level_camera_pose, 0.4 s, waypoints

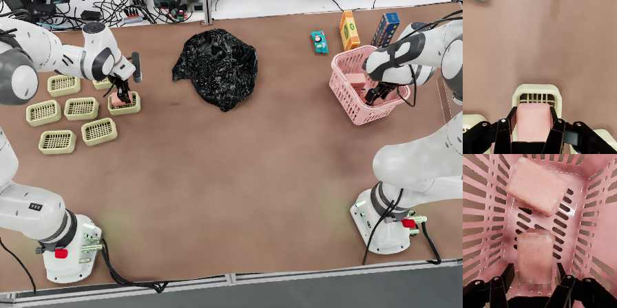R 532 1028 735, -2 100 -1, 86 2 52, 68. L -447 1064 800, 0 100 0, 16 0 -99, 53. Camera 1116, -2 90 45, 100 2 0
R633757434498600499586502552068 L388766450500600500516500401053

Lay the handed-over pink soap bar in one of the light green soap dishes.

R633759433499600501586501551068 L388767449499600500516500401013
